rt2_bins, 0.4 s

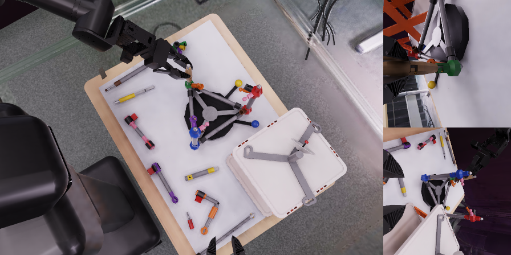R 297 -303 272, 44 77 -46, 87 -49 0, 39. L 483 179 157, 54 -55 -64, 72 70 0, 22. Camera 270 -193 1102, 13 21 -97, 85 -53 0

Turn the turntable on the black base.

0 128 128 128 128 128 128 147 117 140 140 129 129 128 150
